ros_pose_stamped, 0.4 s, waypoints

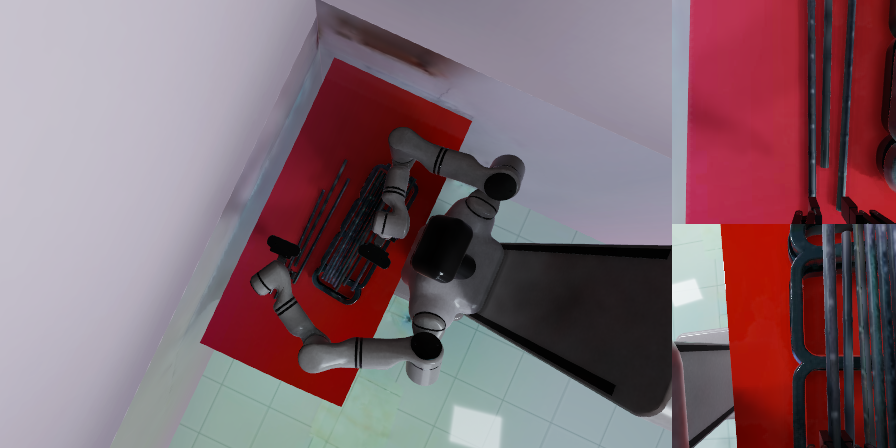R 163 -15 114, -12 2 -99, 99 -9 -12, 11. L 414 232 109, 0 1 -100, -100 -2 0, 26. Camera 302 68 1326, 2 -4 -100, -91 -42 0
right_pose: {position: {x: 0.1634, y: -0.0149, z: 0.1142}, orientation: {x: -0.736, y: -0.674, z: 0.039, w: 0.046}}
right_gripper: {position: 0.0111}
left_pose: {position: {x: 0.4135, y: 0.2320, z: 0.1090}, orientation: {x: -0.713, y: 0.701, z: 0.004, w: 0.001}}
left_gripper: {position: 0.0264}

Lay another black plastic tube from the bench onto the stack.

right_pose: {position: {x: 0.1643, y: -0.0142, z: 0.0728}, orientation: {x: -0.736, y: -0.674, z: 0.039, w: 0.050}}
right_gripper: {position: 0.0000}
left_pose: {position: {x: 0.4140, y: 0.2332, z: 0.0882}, orientation: {x: -0.714, y: 0.700, z: 0.003, w: 0.002}}
left_gripper: {position: 0.0266}
